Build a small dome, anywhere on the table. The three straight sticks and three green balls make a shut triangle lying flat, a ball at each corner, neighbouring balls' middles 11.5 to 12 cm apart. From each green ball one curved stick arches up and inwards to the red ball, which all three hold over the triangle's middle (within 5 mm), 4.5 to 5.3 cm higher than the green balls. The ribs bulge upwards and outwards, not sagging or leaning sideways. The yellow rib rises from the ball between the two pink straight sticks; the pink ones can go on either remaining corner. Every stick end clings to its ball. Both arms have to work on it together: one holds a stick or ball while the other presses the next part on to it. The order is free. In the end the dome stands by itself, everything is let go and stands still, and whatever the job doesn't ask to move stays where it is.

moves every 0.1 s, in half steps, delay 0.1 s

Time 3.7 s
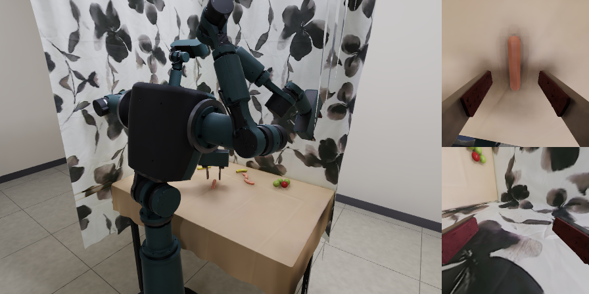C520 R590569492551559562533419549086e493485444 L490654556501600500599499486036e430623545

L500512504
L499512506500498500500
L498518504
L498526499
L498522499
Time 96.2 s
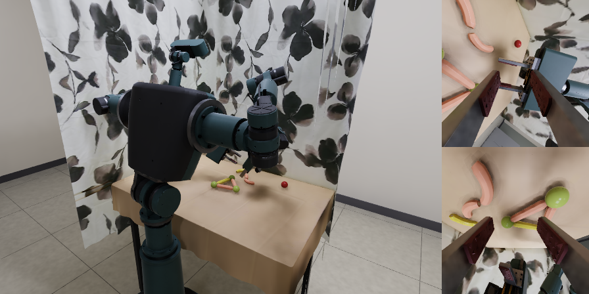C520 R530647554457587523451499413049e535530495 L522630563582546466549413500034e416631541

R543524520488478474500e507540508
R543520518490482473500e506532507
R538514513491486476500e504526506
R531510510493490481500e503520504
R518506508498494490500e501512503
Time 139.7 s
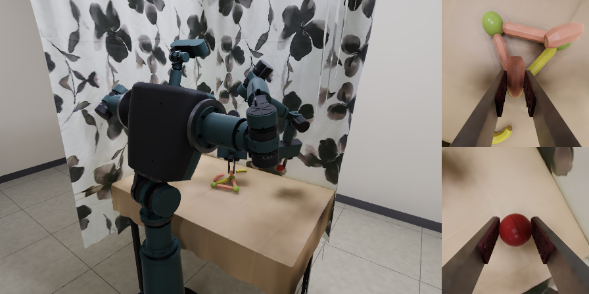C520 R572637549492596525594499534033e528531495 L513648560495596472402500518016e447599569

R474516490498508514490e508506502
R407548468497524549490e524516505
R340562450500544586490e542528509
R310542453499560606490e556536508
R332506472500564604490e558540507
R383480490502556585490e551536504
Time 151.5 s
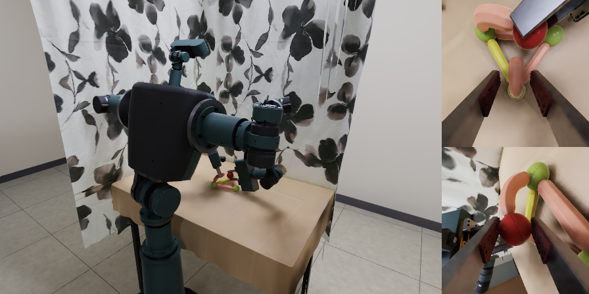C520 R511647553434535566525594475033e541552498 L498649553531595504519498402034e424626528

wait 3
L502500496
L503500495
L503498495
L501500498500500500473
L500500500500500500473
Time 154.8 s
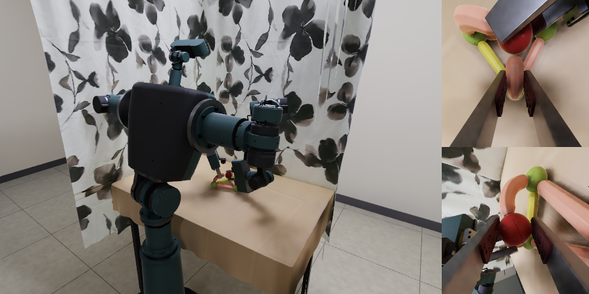C520 R509648554446534577521594473033e538551499 L499649551531595500509497400016e425626527

R493500501 L504500500
R493500501500502500490 L504500500e506494487
R496500500 L504502500e505494485
hold
hold
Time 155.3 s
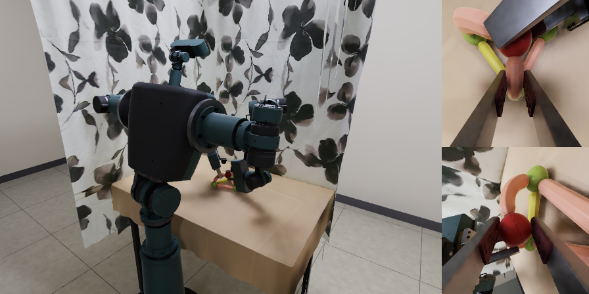C520 R508647554448534578521594472033e537551499 L499649552530595500509497400016e425625526

R498500499 L500498500
R501500498500502500490 L497498501502498501490
R503500499 L496498500
R502500501 L496500500
hold
hold
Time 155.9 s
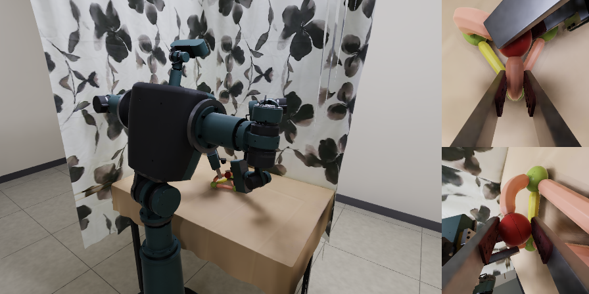C520 R508647554448534578520594472033e537551499 L499649551530595500510497400016e425625525

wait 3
R498502499503504499490 L498498499
R498504499505506498490 L498498499499498497490
R496504498504504500490 L498500499500496496490
hold
hold
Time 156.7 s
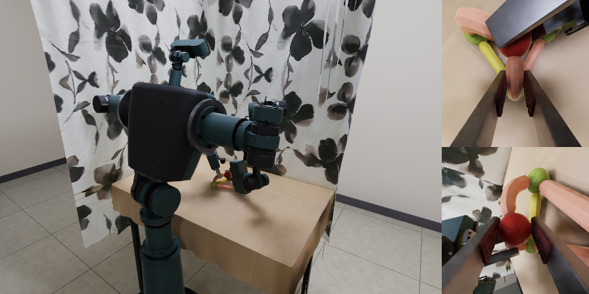C520 R507647554450531581519595475033e537553499 L498649551532595501511497401016e424626525

hold
hold
R500500500500500500514 L500500500500500500514
hold
R500500500500500500495 L500500500500500500495
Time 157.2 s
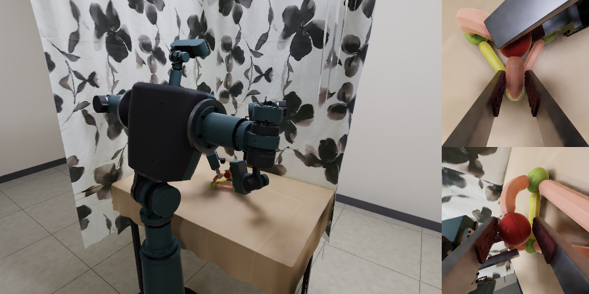C520 R507648554450532581519595475046e537553499 L498649551532595501511497401029e424626525

R500500500500500500487 L500500500500500500487
hold
hold
hold
hold
R500500500500500500512 L500500500500500500517
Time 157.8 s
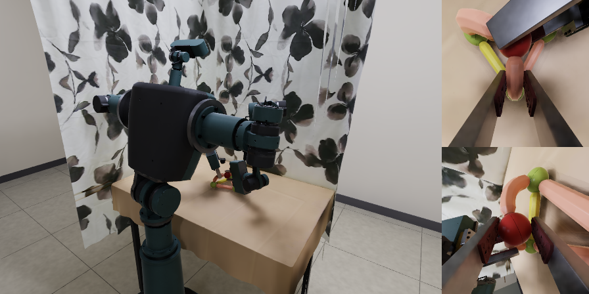C520 R507648554450531581519595475038e537553499 L498649551532595501511497401023e424626525

R500500500500500500512 L500500500500500500517
L500500500500500500505
hold
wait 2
R507496490 L496488500
R514494480 L493476501
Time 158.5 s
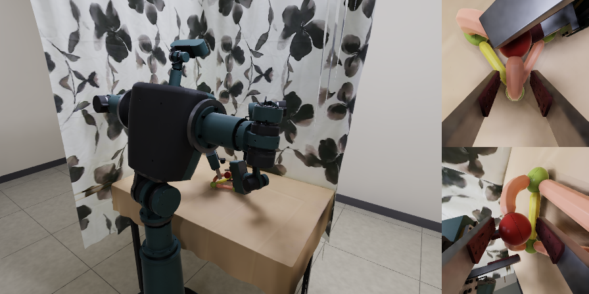C520 R507648553450532580519595475045e537552499 L498648551532595501511497401034e424626525

R508496488 L495486502
R508494488 L498492499
R513488482 L498490499
R514488480 L497488501
R514488480 L497488501e510492489
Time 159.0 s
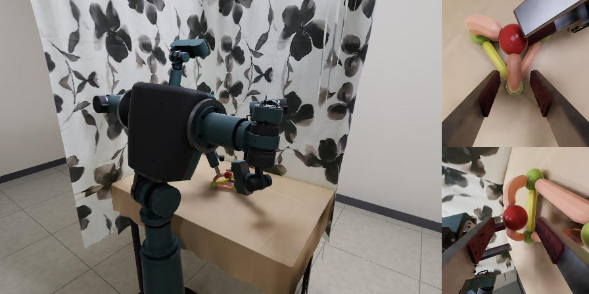C520 R510645548449532580519595475045e538551498 L497644551532595501511497401034e425625524

R515488478 L496488500e509490486
R514488480 L496488498
R511488481 L497490501
R510490483 L497490501
R507494490 L498494499
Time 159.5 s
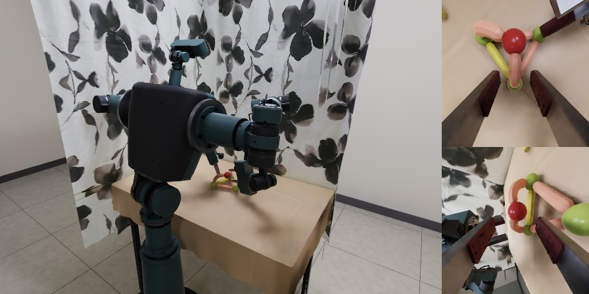C520 R513642543449532580519595475045e539547498 L496641551532595501511497401034e428622523

R510460487 L498466499
R515422476 L496436500
R510448487 L499454502
R503488499 L502488501
hold
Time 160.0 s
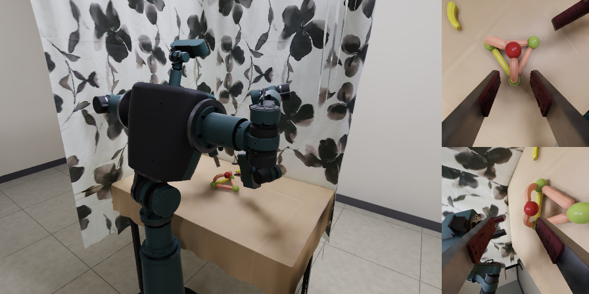C520 R516632539450532580520595475045e539540497 L496632551533594501511497401034e433619525

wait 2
L506502507502498501500e503500508
L527506523505492504500e512496530
L551510546506484505500e524492558
L566510566509478504500e530486578
L570510581507472503500e533476590
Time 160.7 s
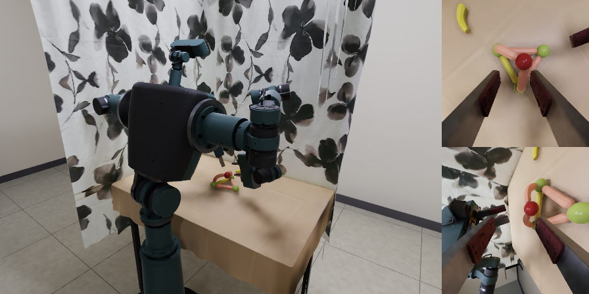C520 R516632539450532580520595475045e539540497 L505635559528596508523501403034e437617534

L564508590505468504500e534466593
L555502590503468504500e531460585
L540498576499472502500e524464566
L522494548500482500500e514476540
L509494519501494498500e504490515
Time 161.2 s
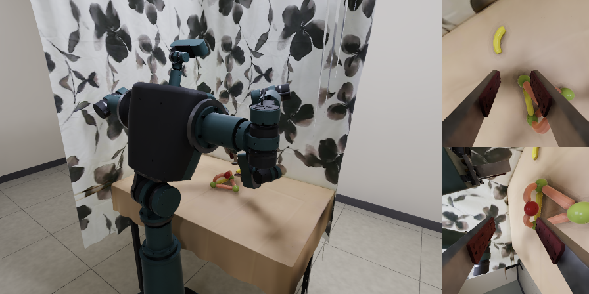C520 R516632539450532580520595475045e539540497 L518636579523596516548503412034e443610552

L503498504
hold
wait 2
L507520514500494500500e497500512
L518566551497478501500e489502537
L520596580494468499500e484500552
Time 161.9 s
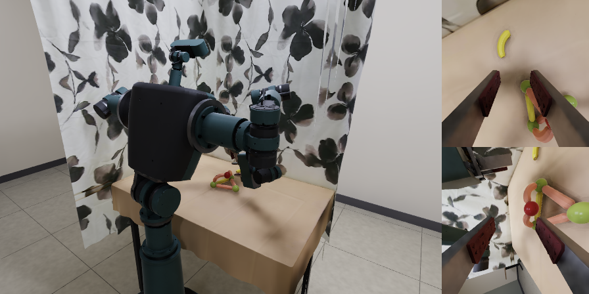C520 R516632539450532580520595475045e539540497 L520643584522596516555502416034e443609556

L508580568494474499500e484502543
L503532530498488499500e493500519
L497506507
hold
hold
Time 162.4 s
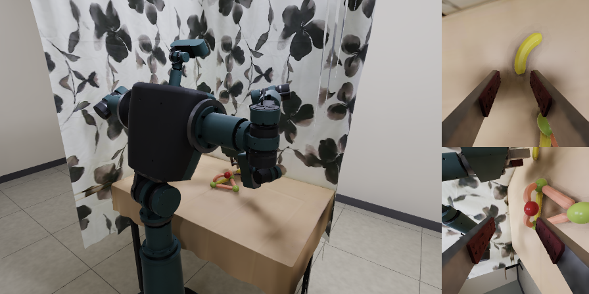C520 R516632539450532580520595475045e539540497 L520653594519597517565500424034e440609563

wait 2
L506506501
L513512501500504500500
L513514501
L513514501500502500500
L510520502
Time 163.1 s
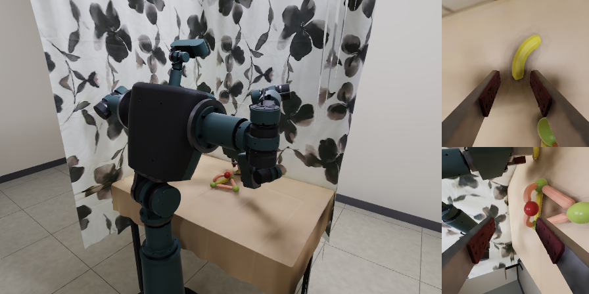C520 R516632539450532580520595475045e539540497 L523657594519597517563501422034e441609563

L507524503
L505520504
L503516504
L504514502
L502510501
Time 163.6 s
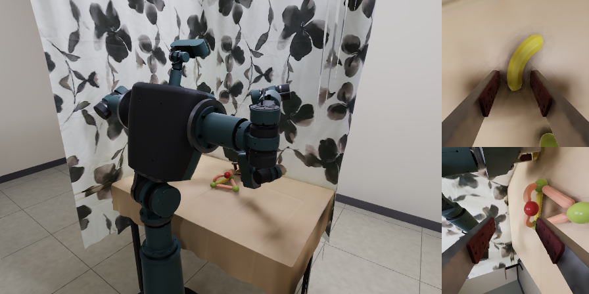C520 R516632539450532580520595475045e539540497 L524661594520597516563500422034e441608563

L502506501
L501504503500500500473
L500500500500500500473
L500500500500500500488
L500500500500500500490
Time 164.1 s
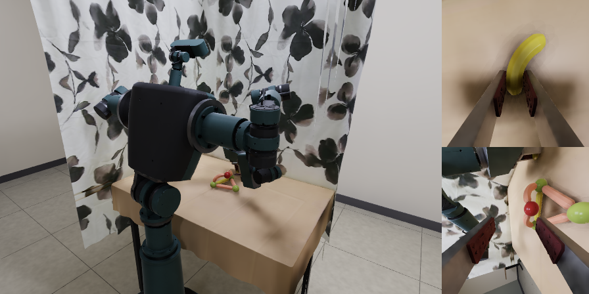C520 R516632539450532580520595475045e539540497 L525662595520597516563500422018e441608564

L500500500500500500490
L500500500500500500490
L500488500
L500478500
L495444491
L489414482
L484404473
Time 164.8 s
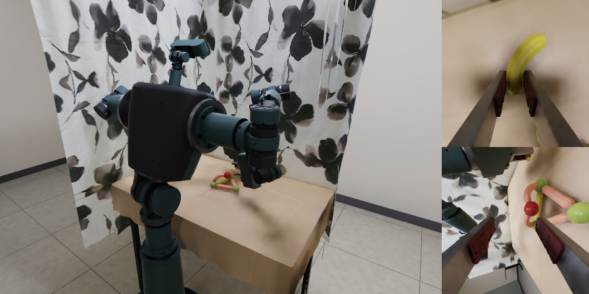C520 R516632539450532580520595475045e539540497 L523651593519597516563500422018e442607563

L480402467
L490444480
L500488496
hold
hold
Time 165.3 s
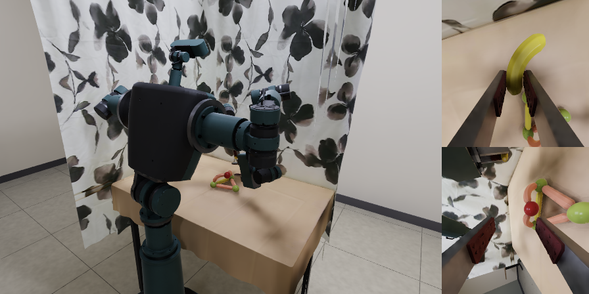C520 R516632539450532580520595475045e539540497 L522637588521597516562499422018e445604561

hold
R500500500499502502500e500500500
R500500500497504507500e502500501
R497500501493508514500e506500501
R497500501491512520500e509502500
R497500501485516526500e513502500
R496498503482518534500e516502499
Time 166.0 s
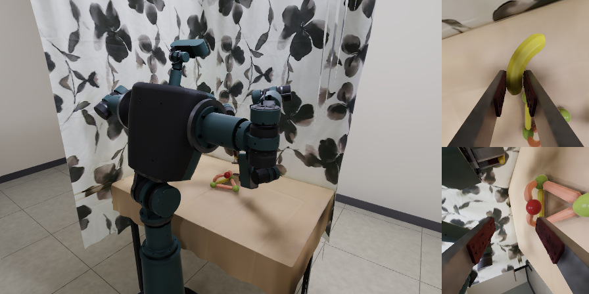C520 R515632540452530582502594467045e541540497 L522637588521597516562499422018e445604561

R496498505482522538500e519504498
R496498505482524543500e522508499
R496498505480524548500e523508498
R497496505478526552500e526506497
R497496505478528556500e527506495
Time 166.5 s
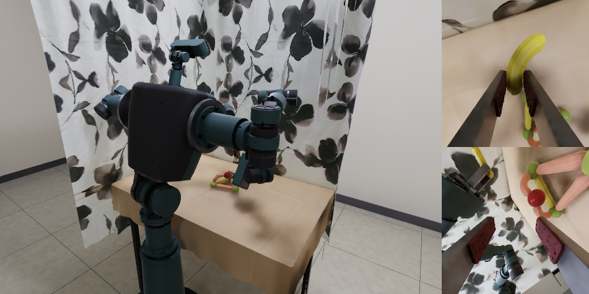C520 R513631541459527587455577455046e547542496 L522637588521597516562499422018e445604561

R499496506477528558500e527508495
R499494506476528560500e529506494
R498492508479528559500e529506494
R500492509481528560500e528510493
R503494508481528560500e528508493
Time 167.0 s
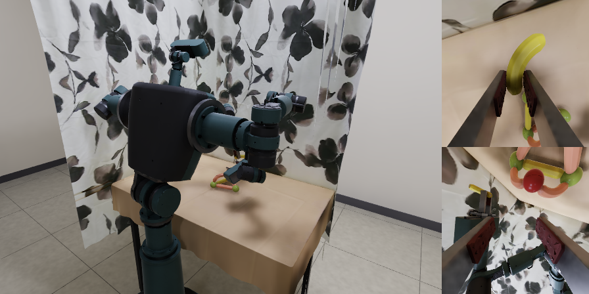C520 R513629544468524592411527462046e554543495 L522637588521597516562499422017e445604561

R503494508481528560500e528508493
R503492508484526559500e528508493
R506490507484524557500e526506492
R506492507486524553500e524506491
R506492507489522548500e524508491
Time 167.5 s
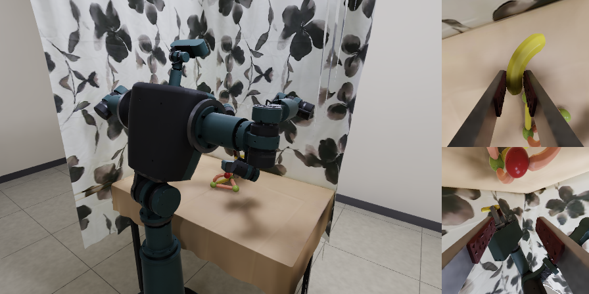C520 R514627546478524594406470485046e561546493 L522637588521597516562499422017e445604561

R506492507489518543500e521506492
R506494505490516540500e519504493
R505494504494514532500e513506495
R503496504495512524500e511506496
R503498504496508518500e508504497
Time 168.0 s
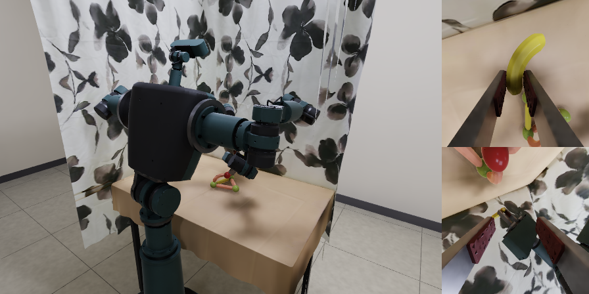C520 R515625547483525595420439501046e565547491 L522637588521597516562499422017e445604561

R502498501498504510500e505500498
Re503500499
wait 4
Le498502499
L499500497500504500490e498504499
L500502496500510500490e496506498
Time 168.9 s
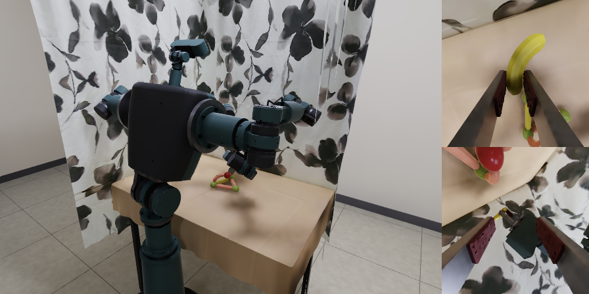C520 R515625547484525595423436504046e566547491 L522637588521597516561500421017e445605561

L500502496500514500490e496506498
L501500494501516498490e496506498
L502500490501520498490e495508497
L502502490500524500490e496506498
L501500487503528499490e495508497
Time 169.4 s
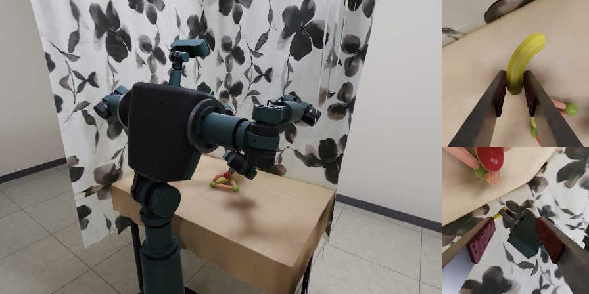C520 R515625547484525595423436504046e566547491 L522638586523596513546500411017e444606560

L501500487504530497490e494510495
L502500486503532499490e494510495
L502500486504536497490e495508496
L501500483504538495490e492512494
L500500482504538495490e492512494
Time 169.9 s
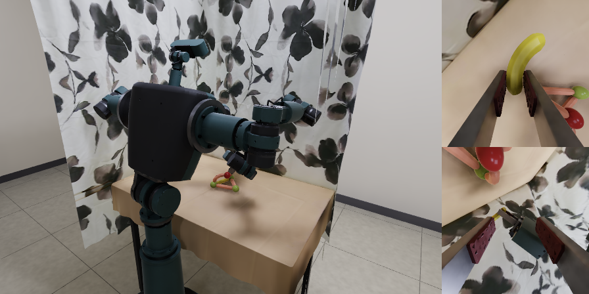C520 R515625547484525595423436504046e566547491 L522637582530595508515503401017e442609559

L501498483506542496490e494510495
L501498483506544496490e494510495
L501496483507544494490e492512494
L500496480508544493490e490514493
L500496480511546492490e488514492
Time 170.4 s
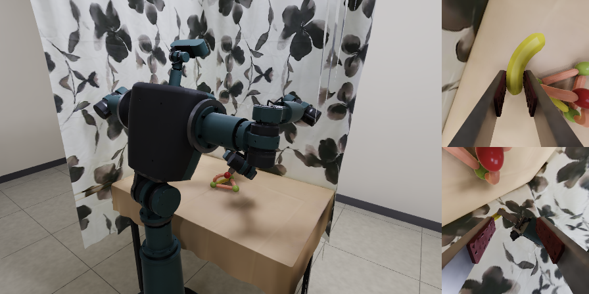C520 R515625547484525595423436504046e566547491 L523636577536593500473511404017e440612558

L500496480511546490490e488514492
L499496479511546490490e488514492
L498494481513546491490e488512492
L498492481514548489490e490512493
L498492481514546489490e489512490
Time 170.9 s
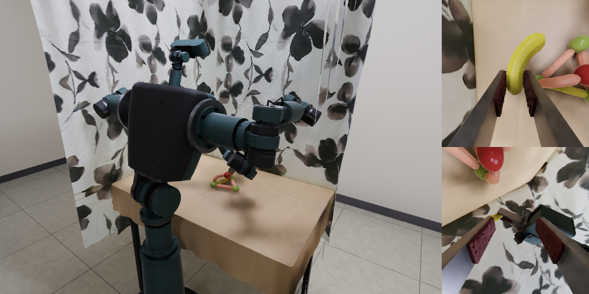C520 R515625547484525595423436504046e566547491 L523634572544590493435527429017e437615556

L498492481515544487490e489512490
L496492480516546485490e486514491
L495492482516544485490e488512492
L497490483516542485490e491510491
L495490482518542486490e491510491
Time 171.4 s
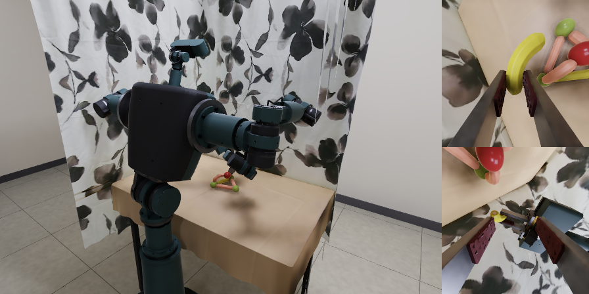C520 R515625547484525595423436504046e566547491 L522632567552585486417545468017e434618553

L494492484518538486490e490510493
L496492485516536485490e488510492
L496490485516536485490e491510491
L493490486518534486490e491508491
L493490488518532486490e490510493
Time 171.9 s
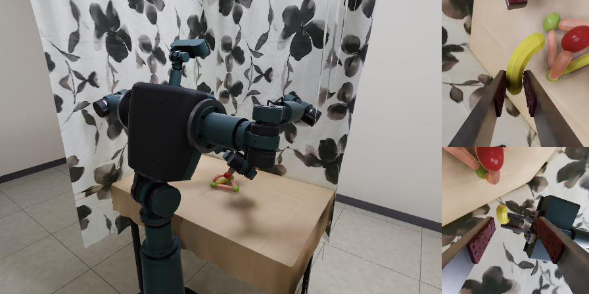C520 R515625547484525595423436504046e566547491 L521629563557580481420559506017e432621551

L494490489516530485490e490508493
L496492489515526487490e492508494
L496492489514524489490e492506494
L495492491512522488490e494506495
L494494493511520490490e492506494
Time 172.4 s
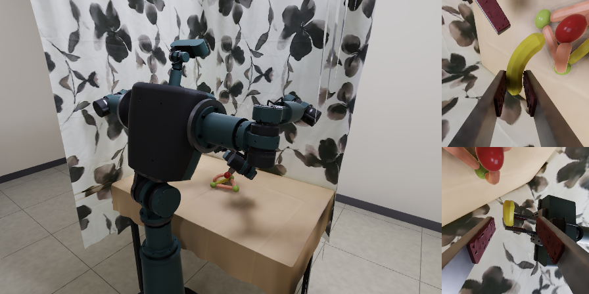C520 R515625547484525595423436504046e566547491 L519626561562575477433566534017e429623550

L496494494511516492490e495504496
L498494495508512493490e495504496
L498496495507510494490e495504496
L497498496504508495490e496502498
L499498497504504497490e498502499
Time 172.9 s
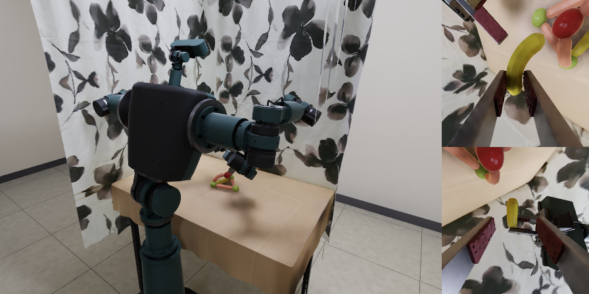C520 R515625547484525595423436504046e566547491 L518625559564573475442566547017e428624549

Le500500500
hold
hold
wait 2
R497508521e496504503
R492522556500498500500e490512507
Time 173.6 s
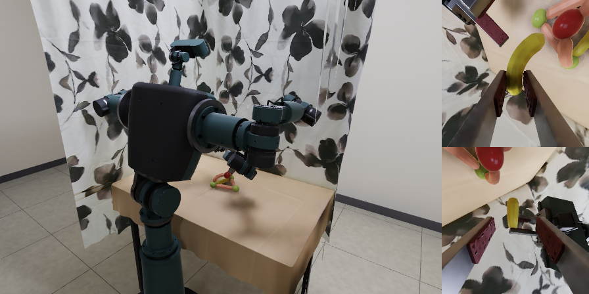C520 R515626549484525595424436504046e566548491 L518625559564573475442566548017e428624548

R492522560e488512507
R495510531e494506504
R499502506
hold
hold
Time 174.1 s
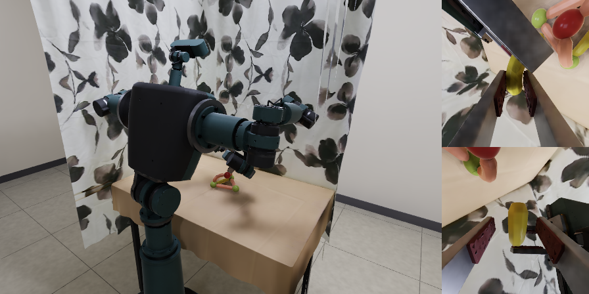C520 R515629557483525595423436503046e565549492 L518625559564573475442566548017e428624548

hold
R499500497499500502488
R497500496499500502488
R495500496
R497498496
R498500499500500500473e511508496
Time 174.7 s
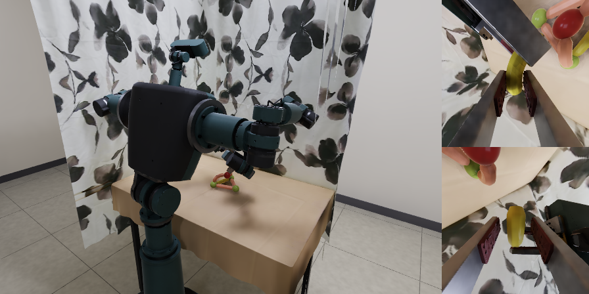C520 R514629556483526595424435504034e565549492 L518625559564573475442566548017e428624548

R500500500501500498473e511508496
R502500501500500500487
R500500500500500500491
R500500500500500500491
R500500500500500500491
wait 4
L500500500500500500533
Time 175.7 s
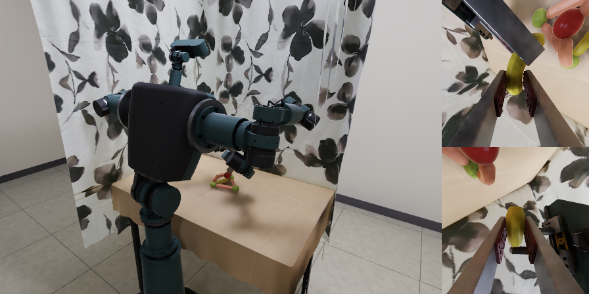C520 R514629556483525595424435504016e566550491 L518625559564573475443567548017e428624548

L500500500500500500533
L499500502500500500522
hold
hold
hold
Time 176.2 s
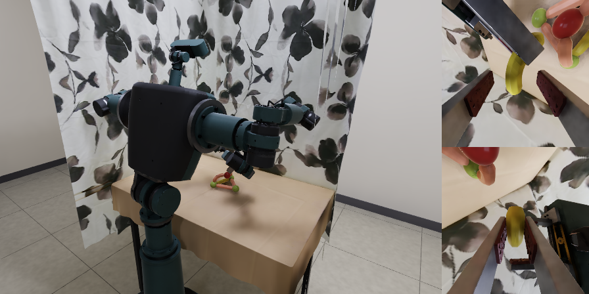C520 R514629556483525595424435504016e566550491 L518625559564573475443566548049e428624549

hold
L492492503
L484482506
L476468509
L468456512
L475444510
L486436507
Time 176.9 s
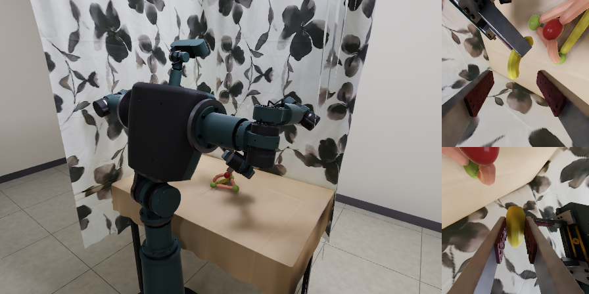C520 R514629556483525595424435504016e566550491 L511617562563574476441566548049e430622551

L495460502
L500490500
hold
hold
L500500500497500501500e500500500
L497502501495498502500e500500500
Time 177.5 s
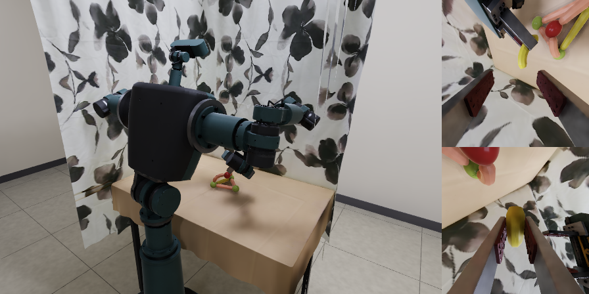C520 R514629556483525595424435504016e566550491 L511611562564573475442567547049e434619552

L497506501491494505500e497502501
L500512500486490507500e496502500
L497516501482486509500e494504499
L497518501478482510500e494504499
L497520501474480512500e494506499
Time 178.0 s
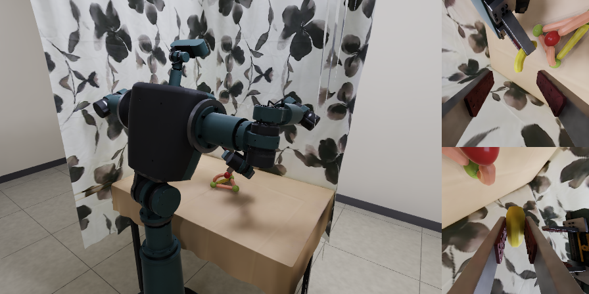C520 R514629556483525595424435504016e566550491 L511614562562573472433568530049e433619552

L496524500471478515500e493504501
L494526499468476516500e491506500
L493526501466474517500e491506500
L493528501464470521500e491506500
L494530499461468522500e491506500
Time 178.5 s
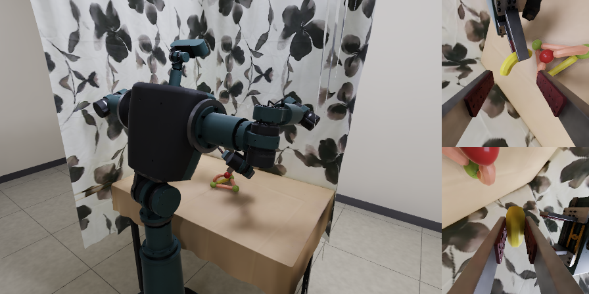C520 R514629556483525595424435504016e566550491 L509621562558573463420559490049e431621553

L492528498459468523500e491506500
L491528500457468526500e490506502
L491528500457466526500e490506502
L490528498456464528500e487508499
L490528498453464529500e489506499
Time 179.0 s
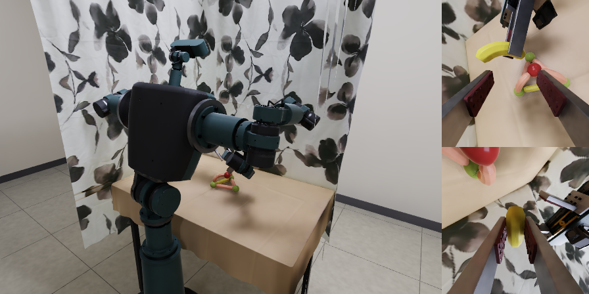C520 R514629556483525595424435504016e566550491 L507628562554569452420524445049e428622553

L489526499453466529500e489506499
L489524499452464531500e489506499
L489522499454464532500e490506498
L490522498454466532500e489506499
L490518498454468532500e489506499
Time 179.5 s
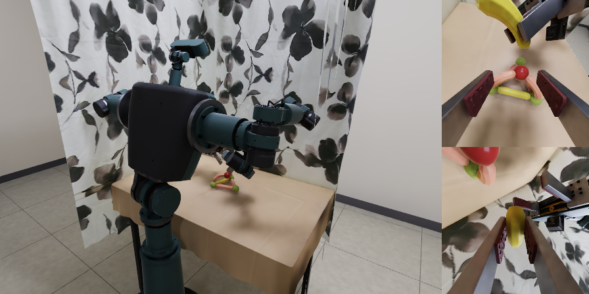C520 R514629556483525595424435504016e566550491 L504635562553560441445471422049e426624553

L489516499455468530500e489506499
L490514502455470530500e490506498
L491514500455472530500e491504500
L491512500459474527500e490506498
L492508503461476526500e492504498
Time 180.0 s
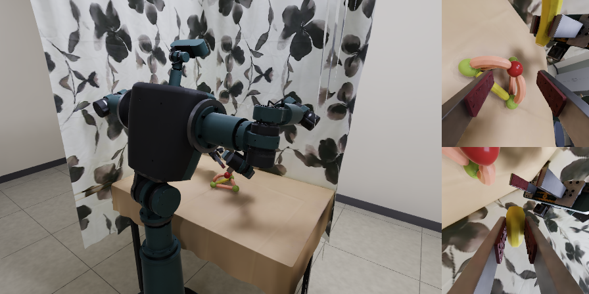C520 R514629556483525595424435504016e566550491 L502639562555549432482428433049e423625552

L492508503461478526500e492504498
L495506502465480523500e492504498
L495506502470482521500e492504498
L494506504471484520500e494504499
L494504504474486517500e496502498
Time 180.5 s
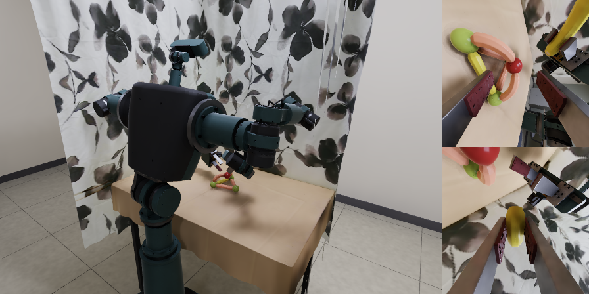C520 R514629556483525595424435504016e566550491 L500641563559539429511409460049e421626552

L496502503478490514500e496502498
L497502501484492510500e496502500
L497502501490494507500e496502498
L499500502494496504500e500500500
Le500500500
